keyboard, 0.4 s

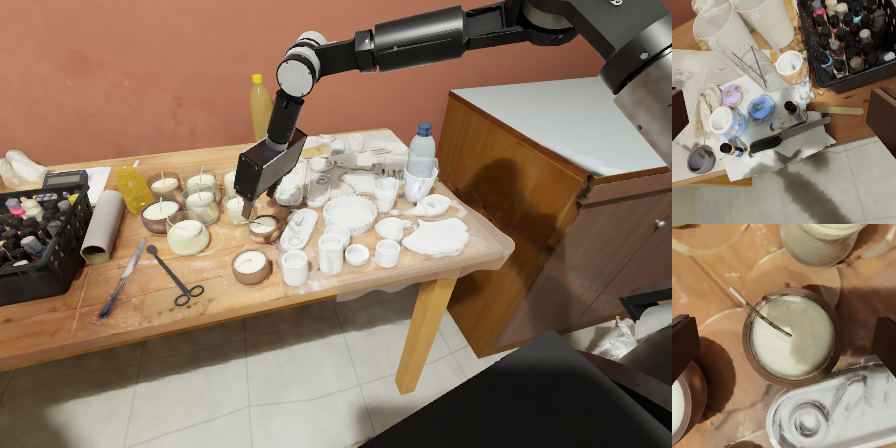R -161 402 545, -36 91 19, 46 0 89, 74. L -608 102 156, -35 64 68, 91 40 10, 74. Base. Head -27 40. Camera 505, 0 64 76, 100 0 0

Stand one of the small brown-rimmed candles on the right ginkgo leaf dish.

R> d2 f37 w4
